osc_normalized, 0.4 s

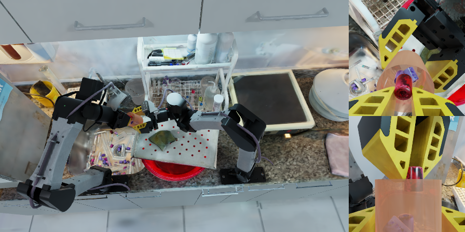R 195 145 235, -17 99 0, 98 17 9, 50. L 187 168 273, 23 -55 -81, -68 -69 27, 13. Camera -197 -5 967, 48 -1 -88, -6 -100 -2

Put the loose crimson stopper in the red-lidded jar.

[0.000, 0.000, 0.000, 0.000, 0.000, 0.000, 0.37, -0.002, -0.001, 0.005, 0.000, 0.000, 0.000, 0.86]
